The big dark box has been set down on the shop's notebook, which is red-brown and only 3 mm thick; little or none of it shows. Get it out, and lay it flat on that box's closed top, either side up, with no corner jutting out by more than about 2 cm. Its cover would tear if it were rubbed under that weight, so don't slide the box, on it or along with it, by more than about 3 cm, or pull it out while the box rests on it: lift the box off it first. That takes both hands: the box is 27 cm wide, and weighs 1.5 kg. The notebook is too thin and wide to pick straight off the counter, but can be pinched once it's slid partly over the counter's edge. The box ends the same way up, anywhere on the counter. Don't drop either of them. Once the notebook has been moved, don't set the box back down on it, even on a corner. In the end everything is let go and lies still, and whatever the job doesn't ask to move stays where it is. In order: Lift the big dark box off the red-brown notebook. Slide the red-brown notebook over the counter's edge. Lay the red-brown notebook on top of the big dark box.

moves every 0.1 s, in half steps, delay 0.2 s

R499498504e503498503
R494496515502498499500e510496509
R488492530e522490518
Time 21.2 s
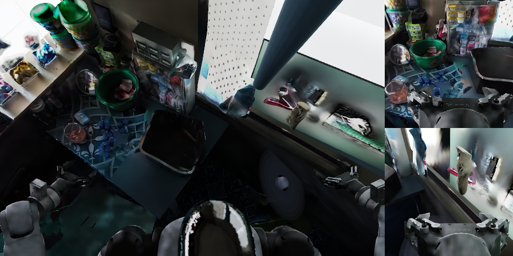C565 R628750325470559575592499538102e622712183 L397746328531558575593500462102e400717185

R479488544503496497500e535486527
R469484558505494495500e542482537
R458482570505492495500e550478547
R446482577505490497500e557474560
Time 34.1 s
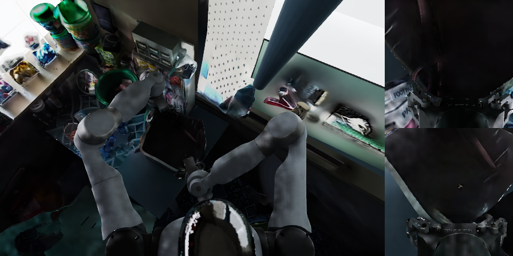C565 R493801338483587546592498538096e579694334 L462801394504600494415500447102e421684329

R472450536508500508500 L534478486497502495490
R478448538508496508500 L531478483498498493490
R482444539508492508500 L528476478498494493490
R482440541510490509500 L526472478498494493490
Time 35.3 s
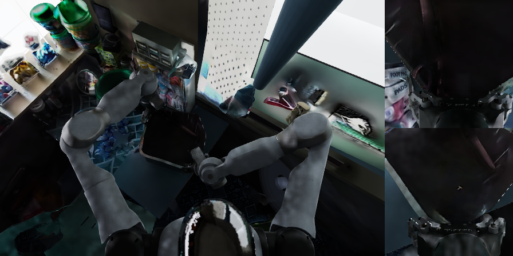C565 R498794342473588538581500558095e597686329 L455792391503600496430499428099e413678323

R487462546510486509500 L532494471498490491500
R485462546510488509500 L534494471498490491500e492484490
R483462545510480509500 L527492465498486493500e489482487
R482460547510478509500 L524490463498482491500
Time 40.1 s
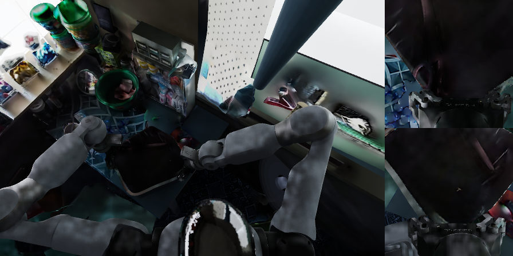C565 R480790332454588512525500597095e589669327 L417788342507600501494501400099e370686266

R452468484503494511500 L521498464499500494500
R452468486505494512500 L523496466499502494500
R454470485505496512500 L525496467499502494500
R455470481503496513500 L525498465499502494500
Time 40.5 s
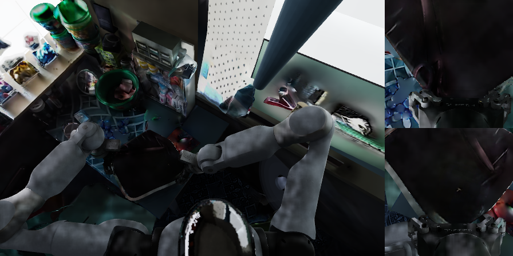C565 R479790328454588511523500597095e588671328 L415789336506600501496501400098e369692259

R456470479503494513500 L526498463499502494500
R455470481503496511500 L525498465499502494500
R454470485503496511500e501520506 L526496469501502494500
R455472483503496513500e504524507 L525498467499502494500
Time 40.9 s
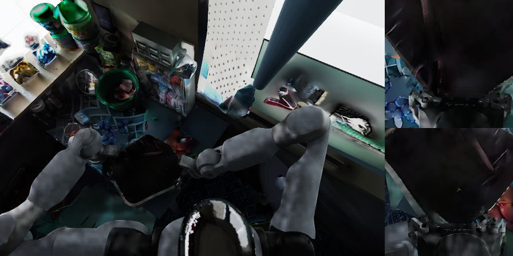C565 R478791324454588510522500598095e587672329 L414790331506600501498501400098e368702251

R457472481503496513500 L527498465499502494500
R455470481503494513500 L525498465499502494500
R455470481503494513500 L525500465501502494500e504512466
R455470481505496514500 L525498467501502494500
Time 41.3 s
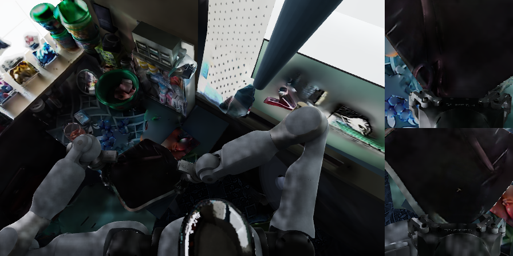C565 R477792319454588509520501598096e587676330 L413791325506600501499501400098e369710244

R454472478505496514500e497520505 L523498466
R454472476503496513500e497524505 L524500463499502496500
R456472477501494513500 L526500463
R456470479503494513500 L525500465499502494500
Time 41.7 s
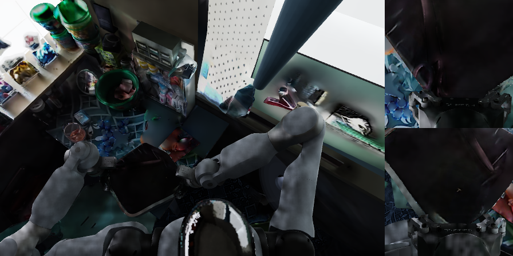C565 R477794314453588509519500598096e585678331 L412792319506600501501501400098e370712237

R455470481503494511500 L525498467499502494500
R456474479503496513500 L523502466e503488472
R456478479503496513500e496530507 L522504468e503484472
R459480475503496513500e498536508 L525508465499504494500
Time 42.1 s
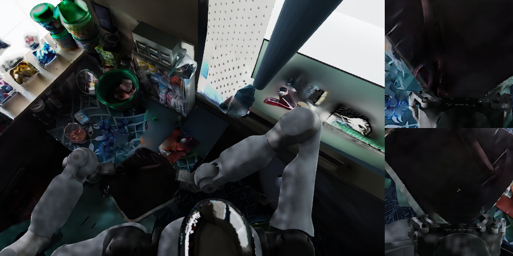C565 R476794310453588508518500598096e584681332 L412793314506600502502501400098e371713231

R461478482501496511500 L528504472499504494500
R462484487501496511500 L526508478e499478487
R462490487503498513500 L523512481e498468491
R466490487503498513500e497530503 L525510483499504496500
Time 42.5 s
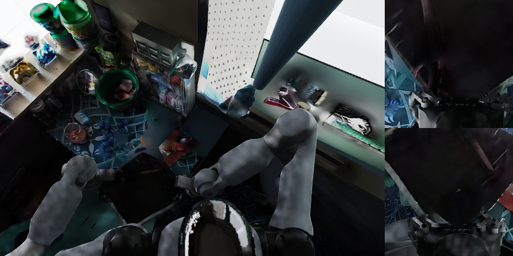C565 R475797306453588508516500599095e584686333 L411796309507600502503501400098e372711226

R471488493501498511500e501526502 L528508488499504494500
R473492493500498508500 L527508492499504494500
R477496494500498508500 L526506494499504494509e496476507
R481498493500498508514 L526504496499506494500e494472509
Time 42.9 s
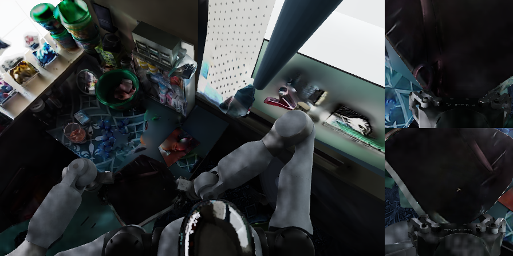C565 R474798305451587509516499599096e584689333 L410799308506600501504501400098e372707225

R490502491499498506505 L521500497499506494514
R497504489 L515500498499504494500
R508502492 L502496500
R519500490 L487494503e499484498
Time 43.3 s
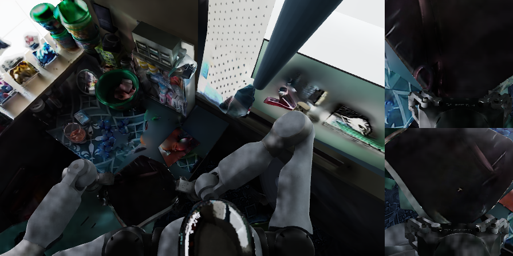C565 R473799305449585509516499599103e584691333 L410800307508600501502501400101e372704225

R522502493 L480496505e499478498
R523498498 L478490505
R525492500 L481480503
R527490498 L481476503
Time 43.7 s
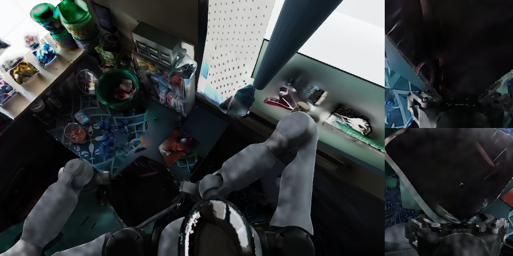C565 R477800303448585508515500599102e588691332 L408799308509600501501501400102e372702225

R527492500 L480474505
R523494499 L484478504e501488494
R518494500 L491476504e501484496
R515494499 L493474502
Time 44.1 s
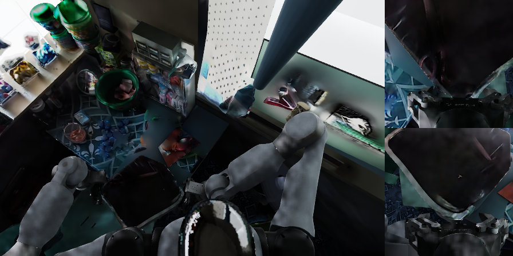C565 R482798302448585508515500599102e593689331 L404794308510600501501501400102e372702223

R512494501 L495474503
R512494501 L498476501
R510494500 L500476502
R510496500 L500478502
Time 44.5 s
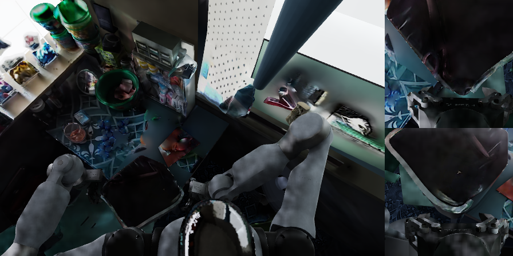C565 R485797302448585508515500599102e596687329 L403789308509600500501500400102e372701222

R508496502 L500482502
R508496502 L500484502e500488498
R506496501 L500484502e500486498
R506496501 L498486501
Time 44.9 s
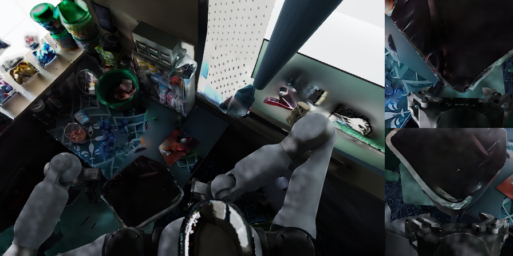C565 R487797302448585508515500599102e598686328 L403786308510600501502501400102e372701222

R506496501 L500488500
R506498501 L500488500
R504498501 L501488502
R503498503 L501488502
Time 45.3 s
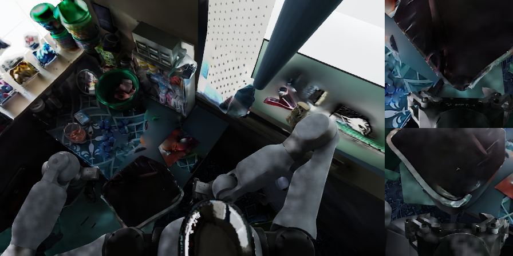C565 R488797302448585508515500599102e599686328 L403783308509600501501500400102e372700222

R503498503 L501490502
R504498501 L500490502
R504496501 L500488500
R503496503e498488500 L501488502
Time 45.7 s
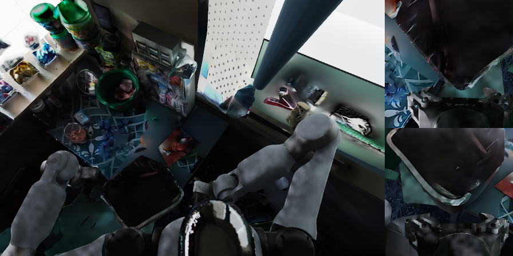C565 R489797302448585508515500599102e600685328 L403781308509600501501500400102e372700222

R503498503e496488499 L501490502e500490500
L500490500
R502498499 L500490500
L502492500
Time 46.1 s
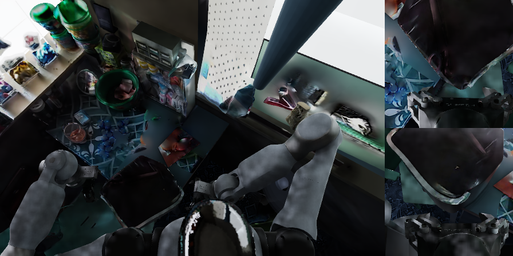C565 R489796302448585508515500599102e600684327 L403779308509600501501501400102e372699221

L502496500
hold
hold
hold
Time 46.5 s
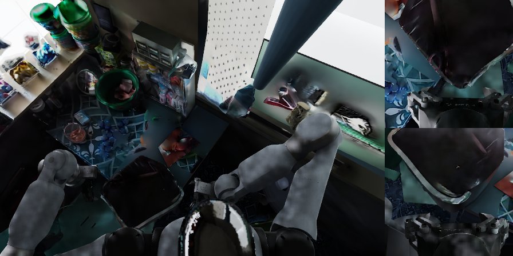C565 R489796302448585508515500599102e600684327 L403778308509600501501501400102e372698222

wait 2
R505502505504498501495 L505500512500504500500
R508504510508496502495 L509500521
R507504506 L506500516
R507504504504498501493 L504500516500504502500
R508502508508496502494 L509500523501506502500
R512504509508496502500 L509500529502506500500
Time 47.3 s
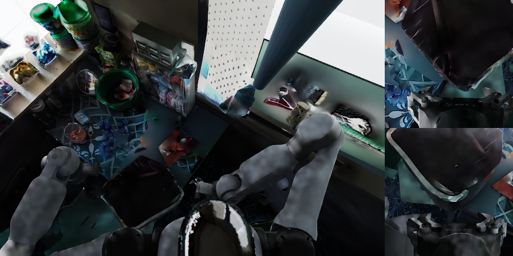C565 R491796304447584511513496599096e601683326 L405778311509600500498501400102e371698226

R512504511508496502500 L507500529500504500500
R512506511508496500500 L509500529500504500500
R507504506506496501500 L506500518
R506504508506496501495 L506500518500504500500
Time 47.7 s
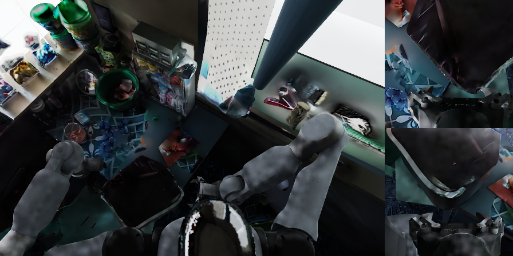C565 R493797306445583514509490599092e603683326 L407778317509600500494501400102e370698233

R510506509508496502495 L508500525502506500500
R512506511510496502500 L512500528501506502500
R512506511508496500500 L510500527500506502500
R512504511508496500500 L509500529
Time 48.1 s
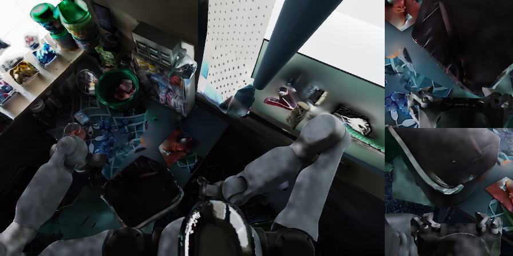C565 R494798308443581517506484599088e604682325 L410778321508600501490501400102e369698238

R509504513510496502500 L507500529500504500500
R512506511508496502500 L510500527502506500500
R509506506 L507500520
R508504508506498501494 L507500520500504500500
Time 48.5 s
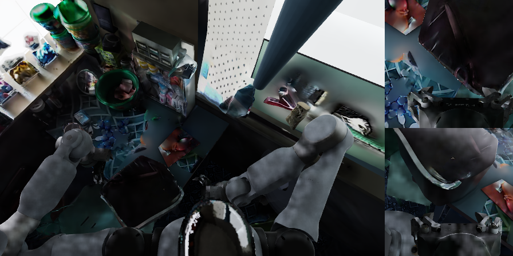C565 R496798309442579519503478598088e605682324 L412778326508600500487501401102e368698245

R509504515510496502494 L508500527500504500500
R513506514510496500500 L509500529500506500500
R513506515510496500500 L510500527501506502500
R511506515508496502500 L510500527501506502500
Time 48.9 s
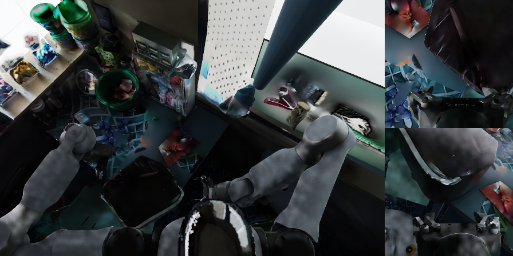C565 R498799311440577522500473596082e606682324 L414778331508600500483501401102e368698251

R511506515508496502500 L510500527
R513506515510496500500 L507500529500504500500
R509506513506498499500 L505500522
R509506513506498501494 L505502520500504500500
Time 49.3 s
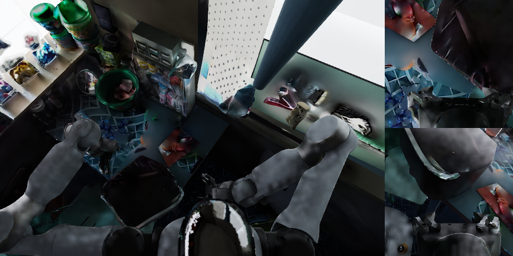C565 R499800313438575524497467594082e607682323 L417778336507600500479501402102e368698258

R509504515510496502494 L509502523500506500500
R513506515510496500500 L512502528500506500500
R511506513508496502500 L512502528502506500500e506484532
R513506515508496502500 L512502528501506502500e506480532
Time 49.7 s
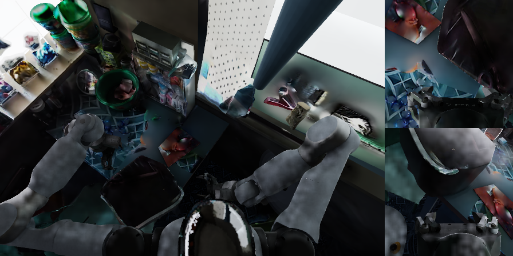C565 R501800315436573526494462592077e608682323 L419778340507600500476501403102e369697263

R512508517510498500500 L510502525500506502500
R512506517510498500500 L512500528
R508506508 L503500519500502500500
R510506511506498501495 L508504518500504500500
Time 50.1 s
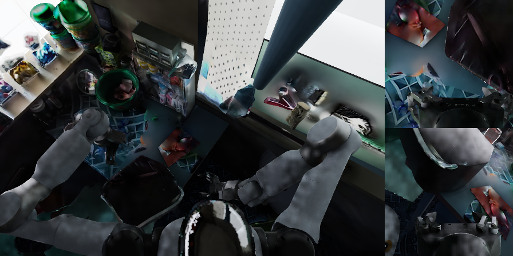C565 R503801317435570529492456589077e609682322 L422779345507600500472501404102e370695270

R509504515510496502495 L514506520500506500500
R513508515510496500500 L515506522500506500500
R511508513508496502500 L513506524501506502500e511478530
R513508514508496502500 L515508524501506502500e513474532
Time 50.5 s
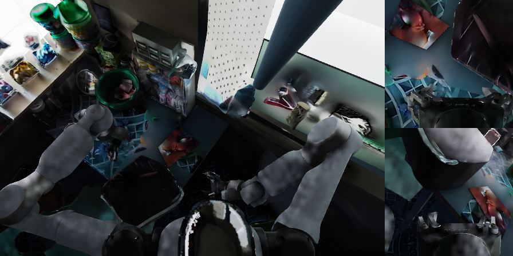C565 R504802319433568530490451587072e610682322 L425779349507600499468502405102e372693275

R513508515510496502500 L515506524500506500500
R513508514510496502500 L513504524500506500500
R510506509 L504502516
R508506510504498499494 L509506515
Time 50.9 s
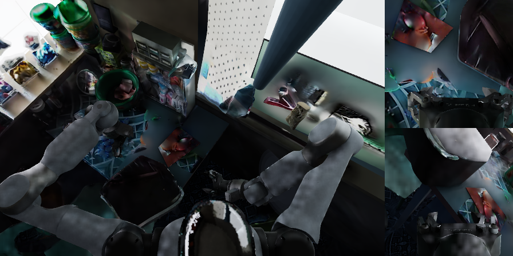C565 R506802321430564532488445583072e610682322 L428780354506600500464502407102e374690281

R507504512508496502494 L514508518500504500500e514478526
R511506515510496502500 L518510521500506502500e517472531
R513508514510496500500 L513508522501506502500
R513508514510496500500 L515508522502506500500
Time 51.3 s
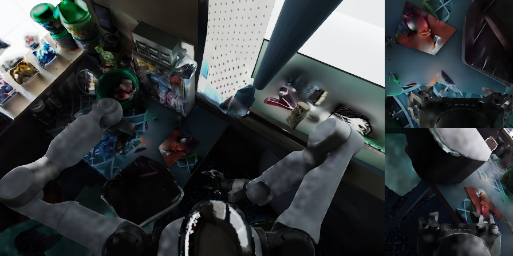C565 R508803323429562533486441580067e611683321 L431782357505600499461501408102e377688286

R513508514508496502500 L518508521500506500500
R513508514508496502500 L518508521500506500500e521478532
R510506511506498501500 L511506515e516476520
R508506508506498501495 L505506514500504502500
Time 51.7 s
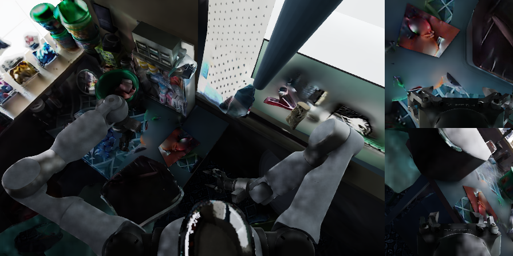C565 R510804325427559534484436575067e611684321 L436784361506600499457502410102e380685291

R507506512508496502495 L512508519
R511508513510496500500 L519508523502506500500
R513508515510496500500 L517508523502506500500
R514508512508496502500 L518508521500506502500e524480529
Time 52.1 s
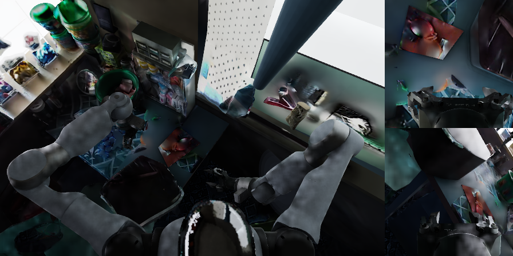C565 R511804327425556535483432571062e612685321 L438785364505600499454502411102e383682297

R513506514510496502500 L517510523500506502500e526478529
R513508514510496502500 L515508524501506502500
R508506510 L507504514
R510506511506498499494 L510508511500502500494
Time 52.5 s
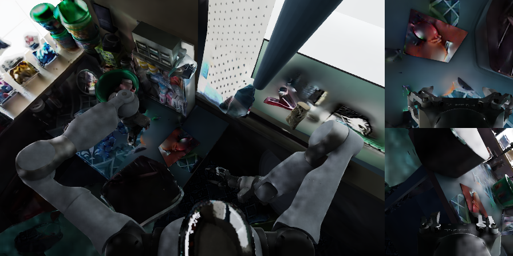C565 R513805329423552536481427566062e612686321 L442787368504600499450501413102e388680302

R510506511508496502494 L515512516500504500494
R513508514510496502500 L520512519500506500500e525488525
R513508514510496500500 L518512521502506500500e525486525
R513508514510496500500 L513512522502506500500
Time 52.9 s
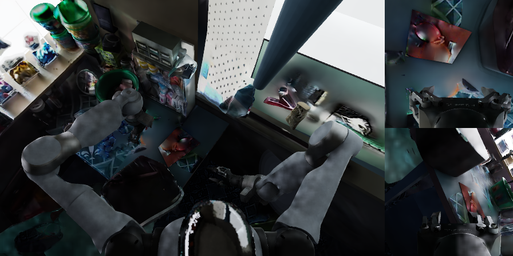C565 R515806331421549536481423561057e612688321 L446789370504600499448501415097e391680306

R513508515510494502500 L516512520
R511508513508496502500 L514510518500504500500
R513508514508496500494 L515512516500506500500
R512508511510496502494 L516514518502506500500
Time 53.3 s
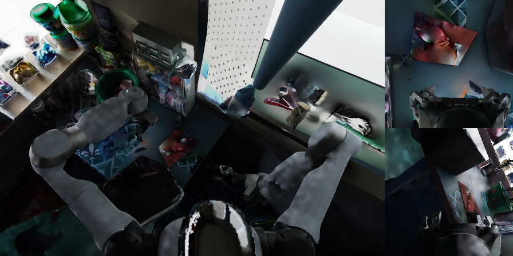C565 R517807333419546536479419555057e613690321 L449791374504600499445501417097e395679310

R513508515510496502500 L516516518
R513508514510496502500 L516516518501504502500
R513506515510496502500 L517516516500506502500e526498521
R514508512508496500500 L517514516
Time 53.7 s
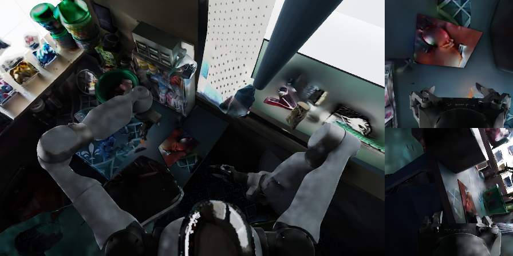C565 R519807335417542537479415549051e613691321 L453795376503600499442501418097e399680314

R510506511508496500500 L509512515502504500500
R506504508506498501500 L504508509
R507506506504498501500 L504508509
R507506506506496501500e490506506 L507510512500502500500
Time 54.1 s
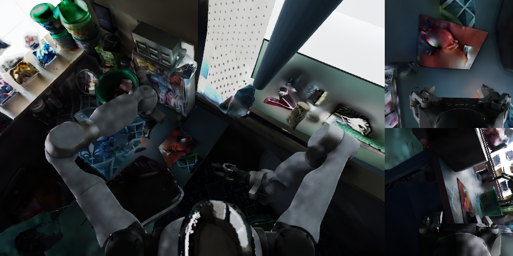C565 R521808337416539536478413544051e613693321 L456797378503600499439501420097e403681317

R508504508506496501500e490506508 L510510511
R507506506506496501500 L508508510500502500500
R504504507 L508508508
R505506505504498501500 L508508508502504500500
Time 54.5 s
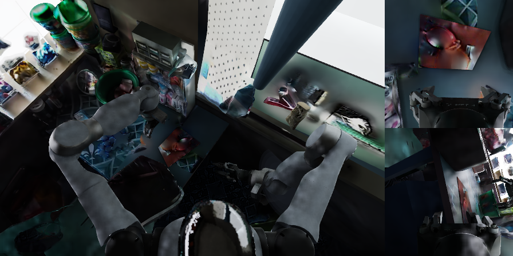C565 R522808338414537536478411540051e612694322 L458799380503600499438501421097e405681319

R503502505 L506506508
R503504505504498501500 L504506507
R503502505 L504506509
R503502505504498499500 L504506507500502500500
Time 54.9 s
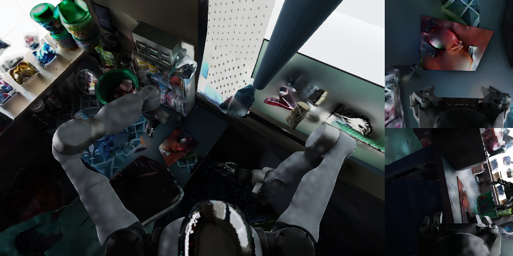C565 R523809339414536535478410538051e612695322 L459800381503600499437501422097e407682320

R503502503 L506504508
R503502503 L502502507
R503502505504498501500e488504507 L504502507
R501502504e488506507 L504504507500502500500
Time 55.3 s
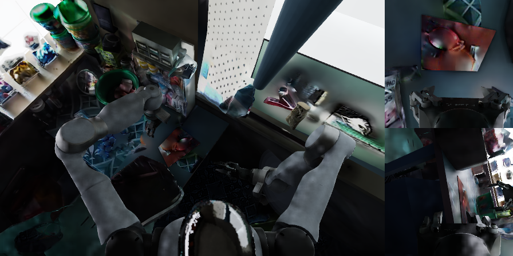C565 R523809340413536535477409536051e611696322 L460801382502600499437501423097e408683321

R503504503504498501500 L507506506
R503502503 L505506505
R505504503504498501500 L504506507500502500500
R503502505 L506504508
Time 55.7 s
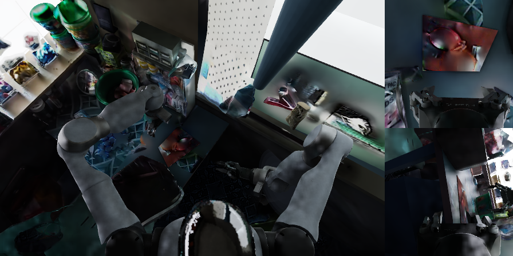C565 R524810340413534535478408533051e610696323 L461802383502600499436501423097e409684322

R503504503 L503502505
hold
hold
hold
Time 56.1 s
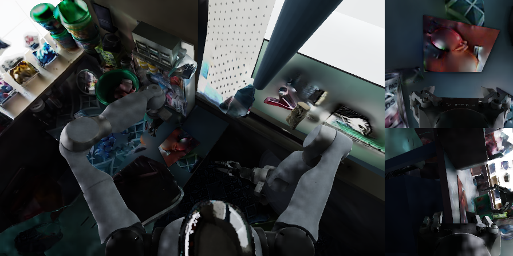C565 R524810341412533535478408532051e610698323 L462803383502600499435501424097e411684323

hold
R506502508508496502495 L500512502505502503495
R513506515514492503495 L501524502508500508495
R513508514508496500500 L503520495502500507500
R511508513508496500494 L505518495502502507500
R513506515514492503495 L500522500508500508500
R518510521516492504500 L503528495508500508500
